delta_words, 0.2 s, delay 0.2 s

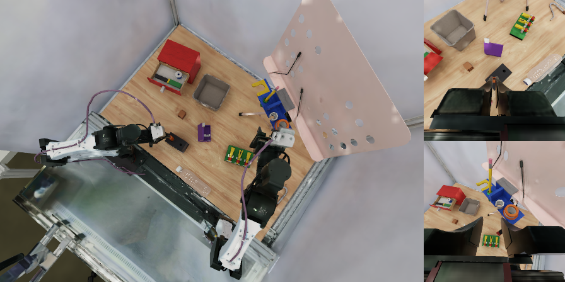R 189 645 134, 20 26 94, 98 -1 -20, 43. L -193 906 166, 85 48 20, 23 0 -97, 4. Camera 1087, 1 99 15, 100 -1 0

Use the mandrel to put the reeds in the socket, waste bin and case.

R left 76 down 19 near 7 tipnear 3 ccw 13 tipright 3 close 1 L up 46 near 1 tipnear 1 close 4
